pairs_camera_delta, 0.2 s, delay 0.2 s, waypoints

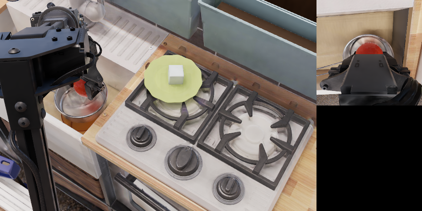R -132 -36 744, 0 54 84, 80 50 -33, 41. Camera 600, 0 -54 -84

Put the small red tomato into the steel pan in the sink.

position x=-4 y=+10 z=+15 rotation rx=-0.6 ry=+0.2 rz=+1.0 grip=-41
